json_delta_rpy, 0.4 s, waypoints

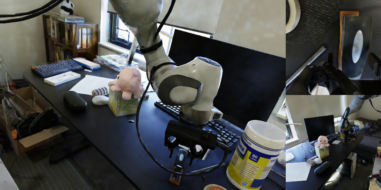R 542 -302 42, 0 0 -100, -32 95 0, 63. Camera 52 -473 498, 72 54 -43, 65 -75 13

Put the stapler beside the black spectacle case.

{"arm": {"position": {"x": 0.3, "y": -0.1, "z": -0.2}, "rotation": {"roll": -0.1, "pitch": -0.1, "yaw": 0.1}, "grip": 0.27}}
